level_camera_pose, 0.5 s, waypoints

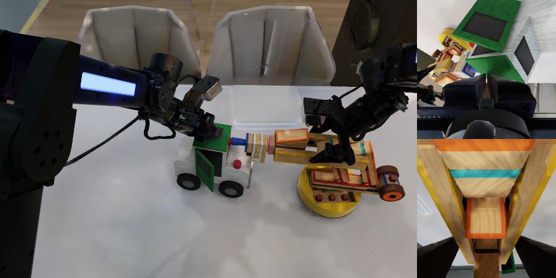R 231 529 423, -49 87 7, -14 0 -99, 67. L 19 514 447, 67 71 22, -61 36 70, 0. Camera 702, 0 76 64, 100 0 0
R558632356451587507486500401067 L505629362567571522439536570000

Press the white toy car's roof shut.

R555632356447584507486500401027
